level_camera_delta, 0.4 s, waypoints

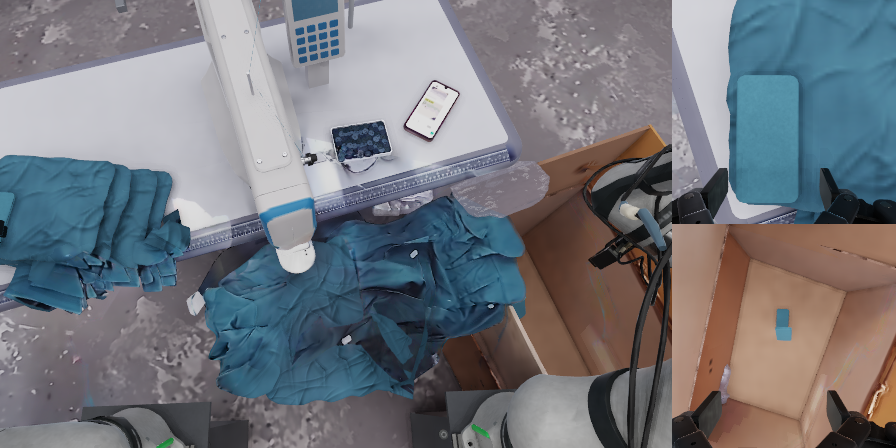R 583 924 298, 0 100 0, 80 0 60, 88. L -648 820 297, 1 98 18, 100 -1 -3, 78. Camera 926, 1 93 36, 100 -1 0

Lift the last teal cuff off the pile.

R500500500500500500501 L493522503498500501499
